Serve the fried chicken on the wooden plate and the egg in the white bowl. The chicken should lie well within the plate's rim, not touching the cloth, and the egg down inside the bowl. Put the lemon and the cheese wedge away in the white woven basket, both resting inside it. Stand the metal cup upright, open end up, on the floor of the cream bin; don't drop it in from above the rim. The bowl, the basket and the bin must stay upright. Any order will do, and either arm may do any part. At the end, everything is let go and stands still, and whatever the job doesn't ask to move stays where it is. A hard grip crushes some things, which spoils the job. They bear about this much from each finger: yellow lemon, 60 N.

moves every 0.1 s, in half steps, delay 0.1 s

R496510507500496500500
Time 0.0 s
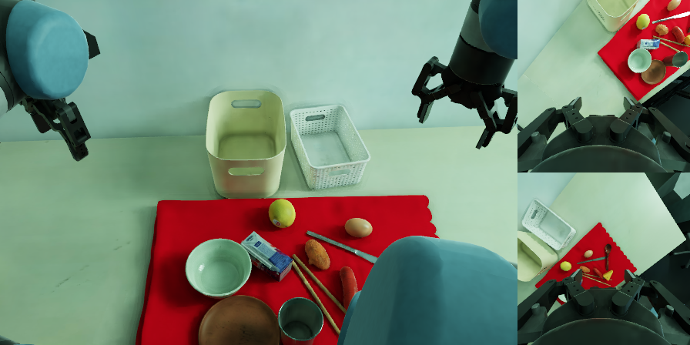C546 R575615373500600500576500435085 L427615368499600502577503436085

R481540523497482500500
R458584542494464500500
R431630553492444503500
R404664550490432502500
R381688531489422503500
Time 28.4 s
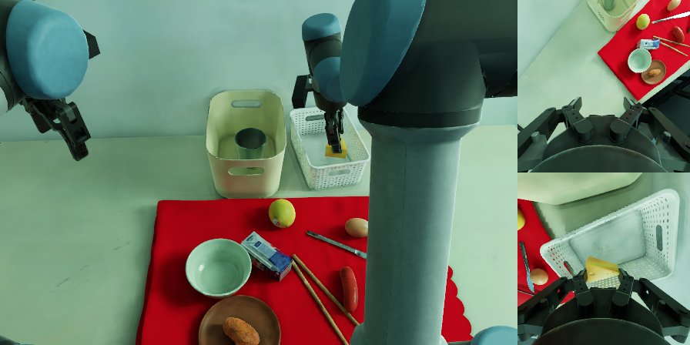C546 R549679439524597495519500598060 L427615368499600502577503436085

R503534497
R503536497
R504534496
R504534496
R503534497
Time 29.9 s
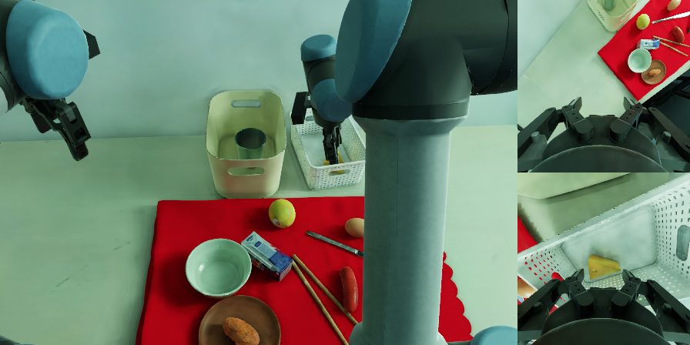C546 R549689439524597495520500598078 L427615368499600502577503436085

R505408477500500500483
R507406454500500500483
R510404430501500501484
R510406428
R512408423
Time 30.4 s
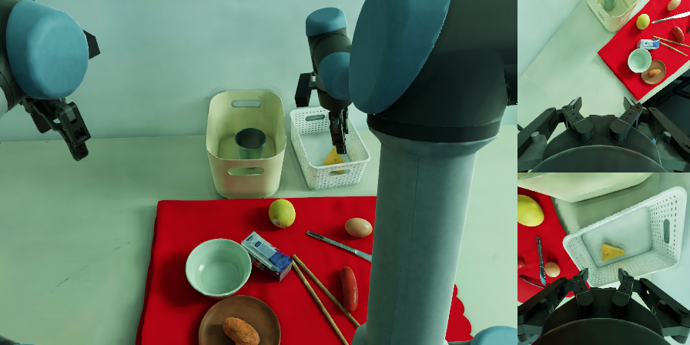C546 R550672432524597494520501598061 L427615368499600502577503436085

R512408423
R508440450
R505472477
R501498499
hold
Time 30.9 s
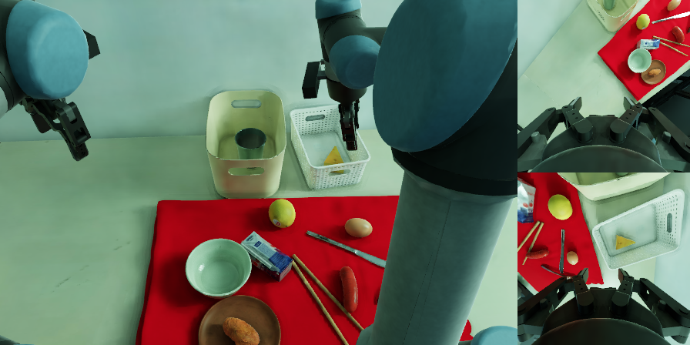C546 R551657419523597495520500598061 L427615368499600502577503436085

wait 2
R504506493
R510530471500498506500
R518560440500496514500
R520584409501494523500
R518592390502494524500
R512592382505492524500
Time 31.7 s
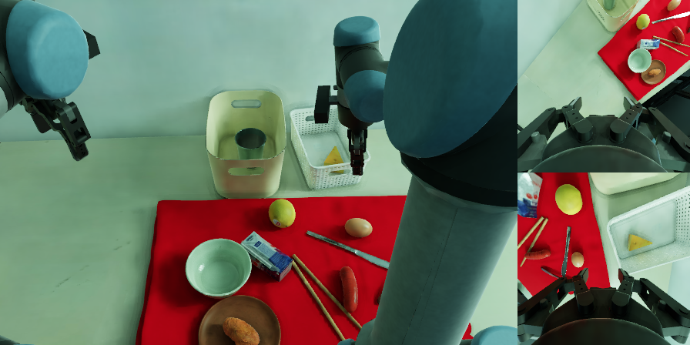C546 R554668407514599496517502598061 L427615368499600502577503436085

R505580387506492522500
R498562402506494520500
R497538436505496513500
R498516470
R500502494
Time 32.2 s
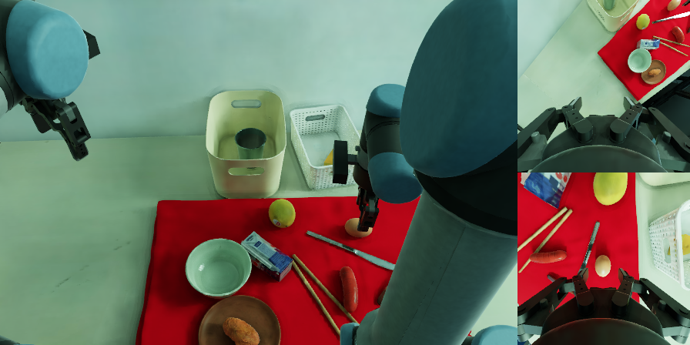C546 R555683386500600500512500599061 L427615368499600502577503436085

hold
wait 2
R499512501
R499524501
R499534501
R500534500
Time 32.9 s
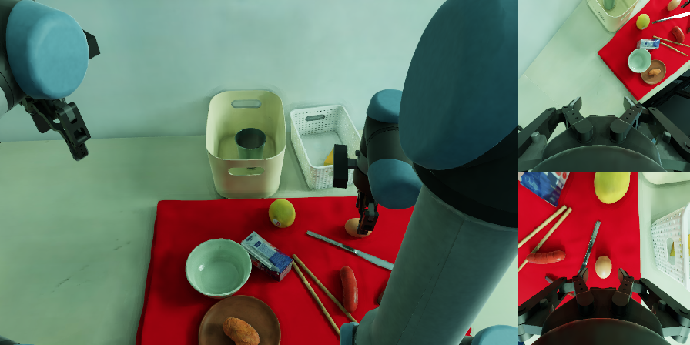C546 R555686386500600500512500599061 L427615368499600502577503436085

R499534499
R499536499
R499530499
R500524497
R498512496500500500460
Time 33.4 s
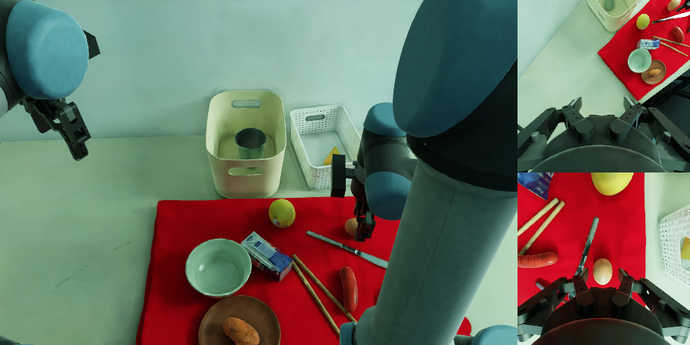C546 R555692386500600501512499599061 L427615368499600502577503436085

R498508496500500500460
R499504499497500500460
R499502499497500500460
R499490499497500500463
R499480499500500500463
